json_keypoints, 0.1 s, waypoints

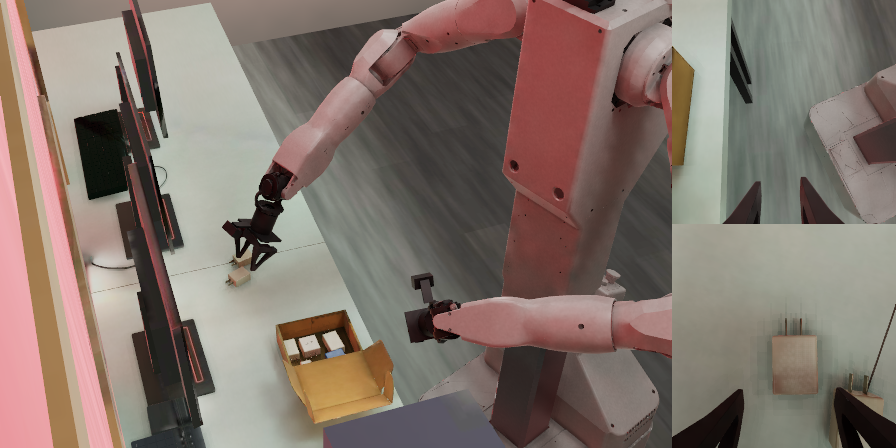R 521 -529 59, 49 -1 -87, 0 -100 1, 57. L 387 -53 132, -28 -60 -75, -91 41 1, 23. Base. Head -44 60. Camera 1360 851 1548, -48 -59 -65, -78 63 0
{"right": {"points": [462.6, -528.2, 164.0, 521.5, -490.9, 59.0, 521.2, -567.8, 59.7]}, "left": {"points": [420.3, 19.2, 221.9, 367.3, -43.8, 131.9, 406.6, -61.6, 131.7]}, "base": [0.0, 0.0, 0.000], "head": [-0.765, 1.040]}

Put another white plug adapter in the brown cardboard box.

{"right": {"points": [466.5, -538.6, 153.6, 525.7, -500.5, 48.9, 526.1, -578.5, 49.8]}, "left": {"points": [420.3, 19.5, 221.1, 366.8, -42.9, 130.9, 407.0, -61.2, 130.5]}, "head": [-0.757, 1.040]}
